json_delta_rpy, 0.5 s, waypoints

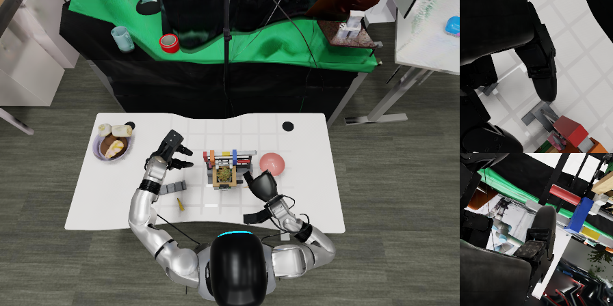R 280 -104 215, 57 -4 -82, 61 69 39, 58, tips -10 51 129, -3 121 127, -44 50 62. L 384 135 235, -14 -85 -51, -93 -7 36, 46, tips -16 -58 127, -17 -116 126, -52 -47 58. Camera 1 3 1077, 42 -2 -91, -8 -100 -2

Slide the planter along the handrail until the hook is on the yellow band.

{"right": {"position": {"x": -3.4, "y": -0.6, "z": -5.0}, "rotation": {"roll": -0.7, "pitch": 0.6, "yaw": 0.0}, "grip": 0.62, "thumb": {"thumb_x": 0.1, "thumb_y": 0.7, "thumb_z": 0.0}, "index": {"index_x": 0.1, "index_y": -0.4, "index_z": 0.0}}, "left": {"position": {"x": 12.0, "y": -11.1, "z": 34.3}, "rotation": {"roll": 20.4, "pitch": -3.3, "yaw": 1.7}, "grip": 0.61, "thumb": {"thumb_x": -0.5, "thumb_y": 3.7, "thumb_z": 0.1}, "index": {"index_x": -0.9, "index_y": -3.1, "index_z": 0.2}}}
